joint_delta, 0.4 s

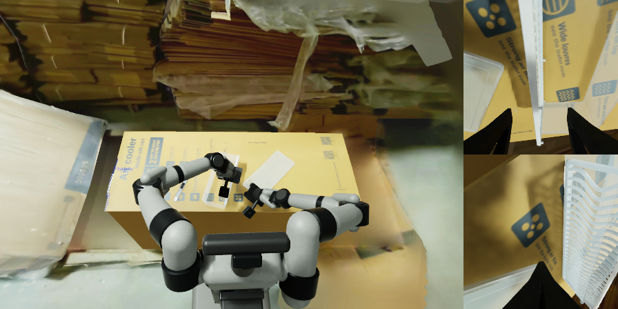R joints -44 51 -83 -101 -53 2 -13, 394 -60 57, 40 50 -77, 30 72 63, 0. L joints -58 26 -74 -88 -71 -37 -48, 458 12 113, 31 -8 -95, 28 96 1, 49. Camera -155 47 1221, 55 -3 -83, -2 -100 2

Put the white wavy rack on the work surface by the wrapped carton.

R496509497500505505491500 L499500502500500502501500
